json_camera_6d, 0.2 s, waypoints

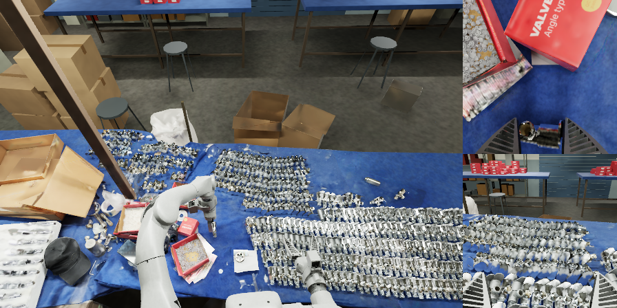R 300 372 1107, -5 -49 87, 100 -7 2, 119. L -110 381 1317, 2 75 66, -10 -66 75, 50. Camera 1301, -3 -63 -77
{"right": {"position": [0.300, 0.372, 1.107], "rotation": [-0.049, -0.869, -0.492, 0.997, -0.069, 0.023], "gripper": 0.119}, "left": {"position": [-0.110, 0.381, 1.317], "rotation": [-0.995, 0.079, -0.058, -0.095, -0.658, 0.747], "gripper": 0.050}}

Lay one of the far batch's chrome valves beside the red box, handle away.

{"right": {"position": [0.300, 0.372, 1.107], "rotation": [-0.049, -0.869, -0.492, 0.997, -0.069, 0.023], "gripper": 0.119}, "left": {"position": [-0.109, 0.381, 1.321], "rotation": [-0.996, 0.074, -0.056, -0.091, -0.665, 0.741], "gripper": 0.034}}
